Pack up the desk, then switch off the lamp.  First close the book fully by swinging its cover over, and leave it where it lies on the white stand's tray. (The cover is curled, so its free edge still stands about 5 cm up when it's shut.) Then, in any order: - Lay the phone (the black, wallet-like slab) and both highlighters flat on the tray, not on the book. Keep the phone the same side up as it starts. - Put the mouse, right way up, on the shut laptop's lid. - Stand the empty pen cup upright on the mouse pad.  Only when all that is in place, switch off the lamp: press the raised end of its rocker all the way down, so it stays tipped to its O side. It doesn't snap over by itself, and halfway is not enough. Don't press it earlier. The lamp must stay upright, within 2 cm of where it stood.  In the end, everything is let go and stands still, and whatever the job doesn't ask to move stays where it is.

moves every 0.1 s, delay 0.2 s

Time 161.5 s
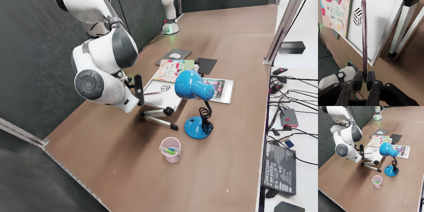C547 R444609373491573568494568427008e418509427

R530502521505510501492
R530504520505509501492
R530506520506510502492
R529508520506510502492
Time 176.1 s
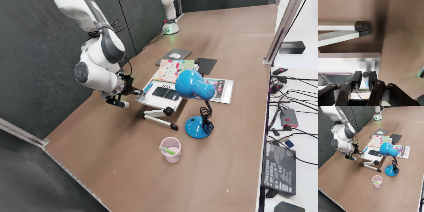C547 R448625391526582550412499547015e398495446

R501500499500501499509
hold
hold
hold
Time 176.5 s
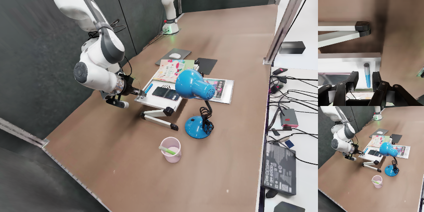C547 R449625391527582550412500548030e397494446

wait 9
R498481490498496499500
R496462479496493498500
R497465472494489497500
R498485473492486497500
R501505474491483497500
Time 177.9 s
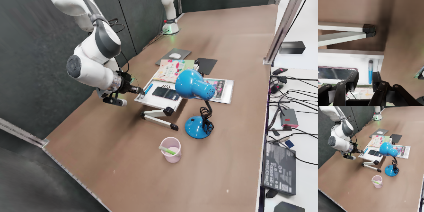C547 R448614382526584547407508537030e397495446

R504503471491483497500
R502497471492484497500
R501498472492484497500
R502500473492483497500
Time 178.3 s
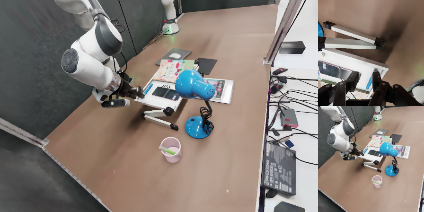C547 R450615372520589541402515514030e402496443

R503501472492483498500
R504501473493483499500
R506501473493482498500
R507502473494482498500
